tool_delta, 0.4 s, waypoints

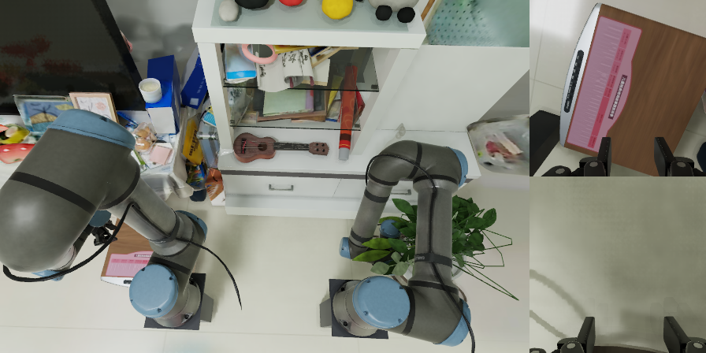R 540 1390 290, 20 96 -21, 4 21 98, 60. L -529 1027 317, 12 99 -3, -28 6 96, 40. Camera 1426, 0 88 47, 100 0 0

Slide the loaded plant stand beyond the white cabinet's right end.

R470501506500499500499 L501500500500500500501
